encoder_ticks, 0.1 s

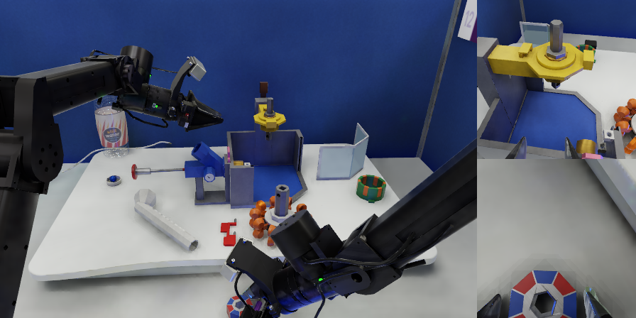R joints 51 89 30 14 -8 -10, 206 -6 -39, 30 63 -71, 89 -45 -2, 57. L joints -11 130 124 -38 60 42, 503 27 174, 13 -93 -34, -99 -14 0, 28. Camera -209 29 465, 88 -6 -48, -7 -100 0
2632,3056,2388,2207,1959,1939,57,1917,3522,3456,1617,2726,2523,28

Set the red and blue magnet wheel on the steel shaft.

2632,3056,2388,2207,1959,1939,54,1917,3522,3456,1617,2726,2523,29
